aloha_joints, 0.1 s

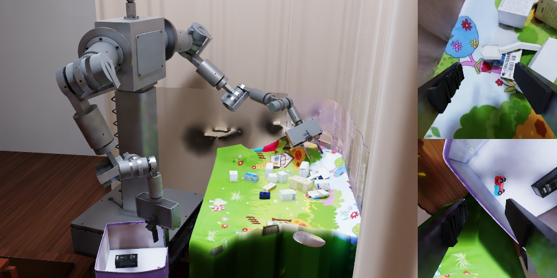R joints 108 -92 -28 -109 -20 110 53, 338 -574 64, 4 5 -100, -96 26 -2, 44. L joints 41 69 -43 -51 -34 47 28, 761 309 117, 57 -31 -76, -79 -48 -39, 59. Camera 943 -1737 923, -32 88 -34, 94 34 0
[0.716, 1.210, -0.744, -0.885, -0.591, 0.821, 0.482, 0.61, 1.885, -1.611, -0.486, -1.902, -0.347, 1.914, 0.932, 0.46]

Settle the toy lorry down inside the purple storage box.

[0.716, 1.210, -0.744, -0.885, -0.591, 0.821, 0.482, 0.60, 1.848, -1.726, -0.345, -1.962, -0.386, 1.789, 1.060, 0.46]
